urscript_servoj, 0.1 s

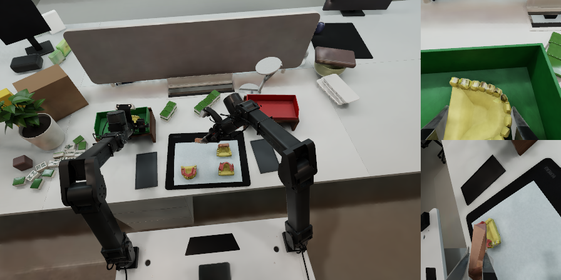R joints 23 117 103 -55 -50 -18, 375 -8 162, -8 80 -60, 73 -36 -57, 14. L joints 1 110 74 1 2 2, 540 306 100, 79 -3 -61, -3 -100 0, 58. Camera -86 -1 887, 53 -3 -84, -9 -100 -2
servoj([0.3928, 2.0430, 1.7989, -0.9573, -0.8689, -0.3159]) # right
rq_move(215) # right
servoj([0.0132, 1.9277, 1.2845, 0.0107, 0.0353, 0.0343]) # left
rq_move(86) # left

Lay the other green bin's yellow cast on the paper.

rq_move(226) # right
servoj([0.0091, 1.8400, 1.3166, -0.0964, 0.0746, 0.0645]) # left
rq_move(102) # left
